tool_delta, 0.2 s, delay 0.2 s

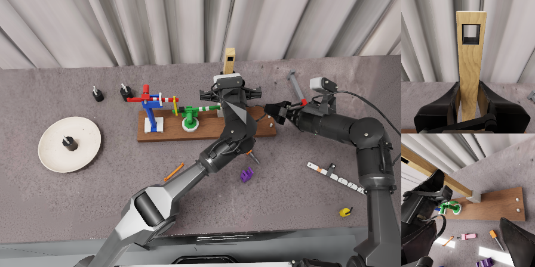R 204 623 378, -56 57 60, 78 61 15, 90. L 72 632 493, -7 26 96, 100 0 7, 22. Camera 852, 0 89 45, 100 0 0

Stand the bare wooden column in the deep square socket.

R500500500500500500501 L497500501498499500478
